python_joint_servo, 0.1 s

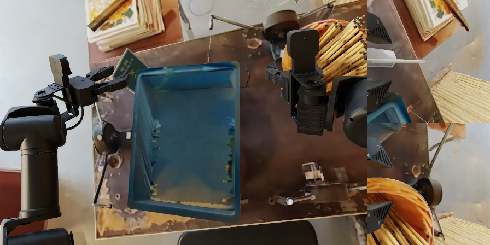R joints -58 -52 64 -106 -111 27 -64, 583 -205 175, 65 -3 -76, -6 -100 -1, 59. L joints -55 34 -32 -53 25 42 -46, 688 270 128, 53 -52 -67, -56 -81 18, 63. Camera 298 -46 870, 25 17 -95, -13 -97 -21
right.servo_j([-1.005, -0.903, 1.114, -1.847, -1.932, 0.472, -1.116])
right.gripper.move(0.059)
left.servo_j([-0.961, 0.600, -0.552, -0.929, 0.431, 0.735, -0.804])
left.gripper.move(0.063)

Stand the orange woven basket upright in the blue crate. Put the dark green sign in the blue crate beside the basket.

right.servo_j([-0.998, -0.898, 1.120, -1.835, -1.924, 0.468, -1.107])
right.gripper.move(0.019)
left.servo_j([-0.969, 0.584, -0.555, -0.898, 0.422, 0.717, -0.804])
left.gripper.move(0.023)
